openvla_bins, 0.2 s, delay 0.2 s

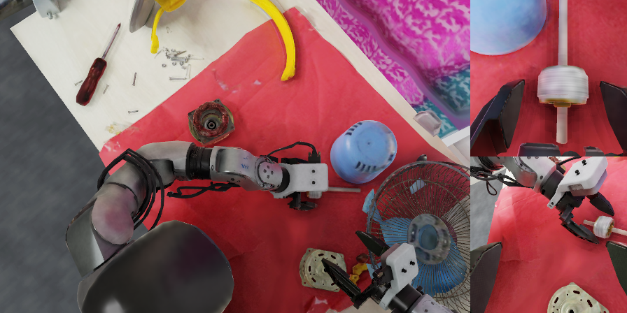R 181 154 768, -65 -56 52, 76 -41 50, 81. L 156 64 933, 70 20 68, -5 97 -23, 64. Camera 949, 0 -22 -98

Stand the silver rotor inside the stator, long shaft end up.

128 128 128 128 128 128 255 128 128 128 128 128 128 200
